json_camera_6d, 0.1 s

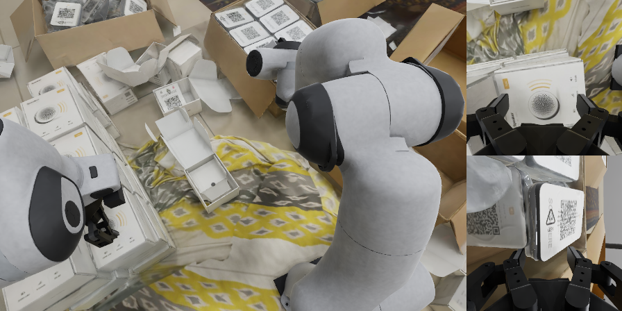R 272 -325 929, 66 -22 72, 51 -56 -65, 55. L -270 130 552, 1 45 89, 39 82 -42, 85. Camera 865, 1 -44 -90
{"right": {"position": [0.272, -0.325, 0.929], "rotation": [-0.548, -0.796, 0.257, 0.513, -0.562, -0.648], "gripper": 0.055}, "left": {"position": [-0.270, 0.130, 0.552], "rotation": [0.919, -0.356, 0.169, 0.394, 0.819, -0.416], "gripper": 0.085}}

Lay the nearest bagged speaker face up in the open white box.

{"right": {"position": [0.277, -0.327, 0.937], "rotation": [-0.550, -0.794, 0.257, 0.513, -0.565, -0.646], "gripper": 0.055}, "left": {"position": [-0.270, 0.130, 0.552], "rotation": [0.919, -0.356, 0.169, 0.394, 0.819, -0.416], "gripper": 0.085}}
